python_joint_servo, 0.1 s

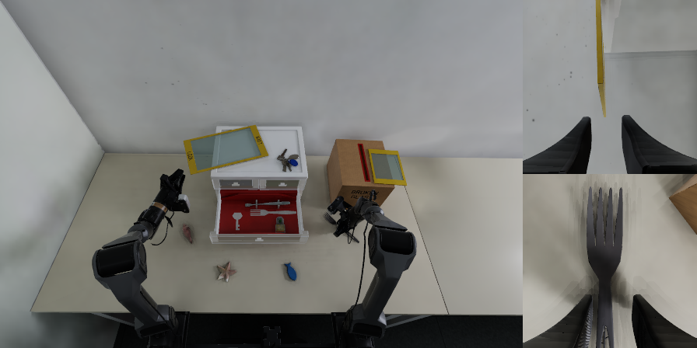R joints -9 114 -62 13 35 -65, 369 -328 17, 15 9 -98, 70 -71 4, 27. L joints 15 101 -42 40 -61 69, 457 290 235, 95 -32 -1, -1 1 -100, 21. Camera -100 12 1055, 57 -1 -82, 1 -100 2
right.servo_j([-0.155, 1.985, -1.082, 0.230, 0.617, -1.142])
right.gripper.move(0.027)
left.servo_j([0.263, 1.770, -0.736, 0.693, -1.067, 1.210])
left.gripper.move(0.021)

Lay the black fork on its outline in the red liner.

right.servo_j([-0.152, 1.991, -1.070, 0.227, 0.618, -1.143])
left.gripper.move(0.022)
